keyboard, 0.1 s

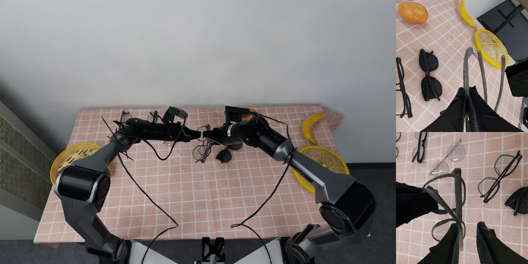R 50 686 437, -38 83 41, 92 36 14, 17. L -12 707 467, 87 44 22, 46 -57 -68, 4. Camera 923, -1 83 56, 100 1 0

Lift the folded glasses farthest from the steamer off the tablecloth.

R> a3 r5 s2 e1 x16 L> d1 f1 s2 i2 e1 j1 x4
